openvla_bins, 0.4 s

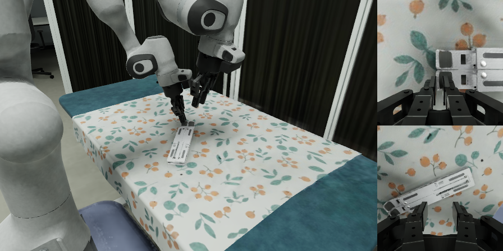R 33 -81 838, -23 82 52, -53 34 -77, 34. L -25 -32 1087, 28 86 42, -15 47 -87, 8. Camera 528, 0 -88 -47

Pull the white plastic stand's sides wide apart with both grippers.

136 129 165 135 111 129 101 129 129 126 128 132 130 0
